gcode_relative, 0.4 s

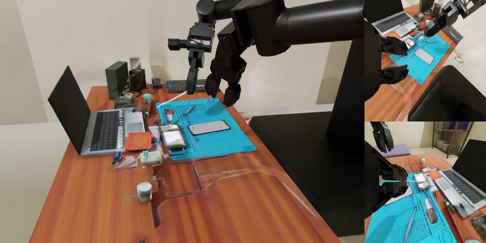R 415 -162 143, 31 62 -72, -22 -69 -69, 3. L 353 43 198, 0 -45 -89, -71 63 -32, 32. Camera 571 820 555, -11 -87 -48, -99 13 -1

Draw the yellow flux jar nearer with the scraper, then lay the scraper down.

T1 G91 G1 X43.8 Y-40.9 Z2.4 A-0.3 B1.9 C-21.4 S0.0
T2 G91 G1 X0.9 Y-0.5 Z0.6 A0.0 B0.0 C0.0 S32.2
